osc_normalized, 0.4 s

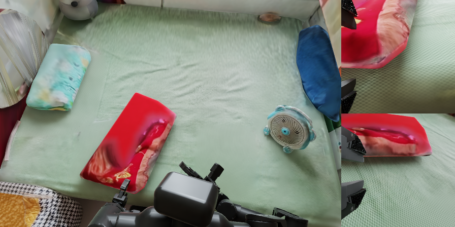R 313 -22 133, 62 44 -65, -26 -67 -70, 33. L 196 274 33, 70 -13 -70, -69 12 -72, 82. Camera 27 52 1344, 44 2 -90, 9 -100 2

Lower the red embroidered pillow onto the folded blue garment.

[0.000, 0.000, 0.000, 0.000, 0.000, 0.000, 0.15, -0.169, 0.079, 0.117, 0.000, 0.000, 0.000, -0.99]
